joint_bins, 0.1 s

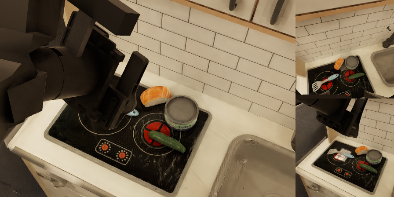R joints 10 74 49 -18 21 18, 340 13 207, 72 -24 -65, -29 -96 2, 67. Camera 100 -160 658, 48 23 -85, 44 -90 0

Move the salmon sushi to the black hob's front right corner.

131 138 125 138 135 135 221
